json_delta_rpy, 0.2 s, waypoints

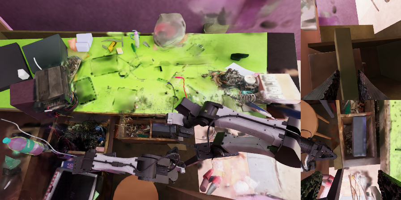R 117 -128 76, 9 29 -95, 97 -22 3, 80. L 46 -126 -158, 74 -60 -30, -23 20 -95, 28. Camera -111 24 839, 46 -3 -89, -10 -99 -2

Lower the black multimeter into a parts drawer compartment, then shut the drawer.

{"right": {"position": {"x": -12.0, "y": -19.4, "z": -0.8}, "rotation": {"roll": -5.8, "pitch": 1.8, "yaw": 1.4}}, "left": {"position": {"x": 47.3, "y": -10.7, "z": 0.8}, "rotation": {"roll": -0.1, "pitch": 0.4, "yaw": 0.2}, "grip": 0.00}}
